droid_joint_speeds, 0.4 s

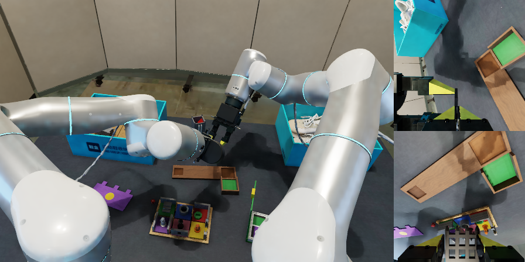R joints -128 35 -14 69 -16 -2 131, 771 -45 183, -58 34 -74, -51 -86 1, 37. L joints 99 55 6 118 130 47 -57, 740 -26 201, 64 -38 -67, -57 34 -75, 4. Camera 15 -3 911, 75 3 -66, 7 -100 4

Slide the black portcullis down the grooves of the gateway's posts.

[0.00, 0.00, 0.01, 0.00, 0.00, -0.01, 0.00, 0.40, 0.00, 0.00, 0.01, -0.01, 0.00, 0.00, 0.00, 1.00]
